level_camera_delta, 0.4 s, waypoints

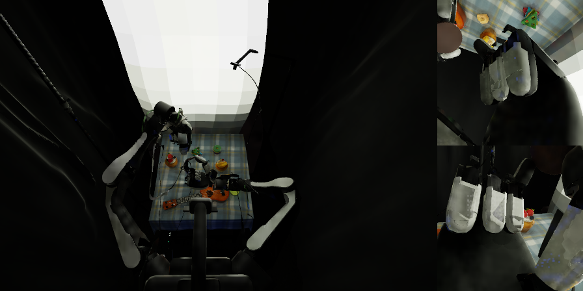R -104 912 521, -39 -50 78, 92 -27 29, 36, tips 41 105 71, 45 47 83, 26 79 3, 39 82 -12, 57 74 -22. L -131 869 549, 41 61 -68, 8 72 69, 54, tips 21 -113 82, 23 -37 89, 19 -76 14, 35 -76 4, 52 -75 -7. Camera 1122, 2 83 55, 100 -2 0

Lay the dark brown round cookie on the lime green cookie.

R497494501501500501485t500501500i500500500 L500500500500500500506t500501500i500499500
